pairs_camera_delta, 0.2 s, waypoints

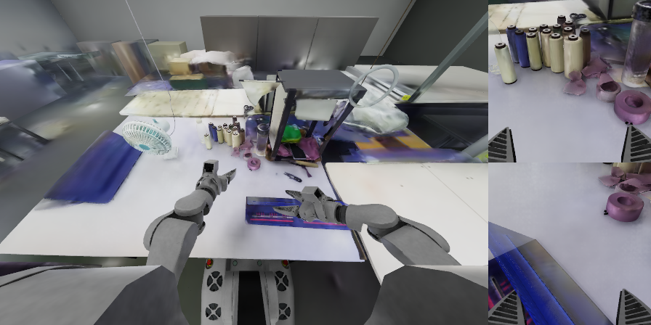R 177 177 639, -55 6 83, 66 -59 47, 99. L -103 35 658, 9 -28 96, 99 8 -7, 112. Base. Head 0 48. Camera 674, 0 -66 -75

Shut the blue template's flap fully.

R: position x=+0 y=+12 z=+2 rotation rx=+2.1 ry=+0.0 rz=+1.0 grip=+1 | L: position x=+0 y=+0 z=+0 grip=-1 | base forward=+0 left=+0 turn_left=+0.0
